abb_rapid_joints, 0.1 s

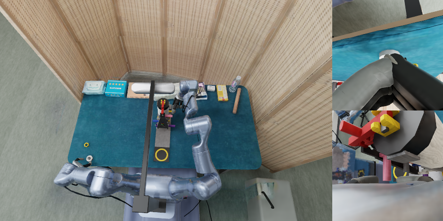R joints 120 -73 131 34 18 70 -165, 436 -64 303, -61 49 -62, 71 -1 -70, 29, tips -10 102 119, -23 122 145, -29 85 92, -45 83 82, -60 78 70. L joints -10 -89 15 -97 18 102 -26, 160 513 40, 68 -20 -71, 28 96 1, 50, tips -1 88 123, 15 129 146, 19 65 66, 34 65 59, 50 71 53. Camera -83 -48 1322, 46 2 -89, 5 -100 0
T_ROB_R: MoveAbsJ [120.0,-73.3,131.3,33.8,17.6,70.0,-165.0], vmax, fine, tool0;
T_ROB_R: g_MoveTo 28.8;
T_ROB_R: Set_thumb [-9.9,101.5,118.9];
T_ROB_R: Set_index [-22.7,122.4,145.3];
T_ROB_R: Set_middle [-29.5,84.8,92.0];
T_ROB_R: Set_ring [-45.0,82.8,82.1];
T_ROB_R: Set_little [-60.0,78.1,70.2];
T_ROB_L: MoveAbsJ [-10.0,-89.4,15.3,-96.5,18.3,102.4,-25.7], vmax, fine, tool0;
T_ROB_L: g_MoveTo 50.0;
T_ROB_L: Set_thumb [-1.1,87.9,122.9];
T_ROB_L: Set_index [15.1,128.9,145.9];
T_ROB_L: Set_middle [18.7,65.1,66.2];
T_ROB_L: Set_ring [33.8,65.4,59.1];
T_ROB_L: Set_little [50.0,71.2,53.3];

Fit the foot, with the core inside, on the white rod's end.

T_ROB_R: g_MoveTo 35.2;
T_ROB_R: Set_thumb [-9.7,102.0,118.0];
T_ROB_R: Set_index [-22.7,122.3,145.2];
T_ROB_R: Set_little [-60.1,78.1,70.3];
T_ROB_L: MoveAbsJ [-9.6,-89.8,15.7,-94.8,18.6,101.4,-26.1], vmax, fine, tool0;
T_ROB_L: g_MoveTo 56.7;
T_ROB_L: Set_index [15.1,128.6,145.8];
T_ROB_L: Set_middle [18.6,65.1,66.1];
T_ROB_L: Set_little [49.9,71.3,53.2];
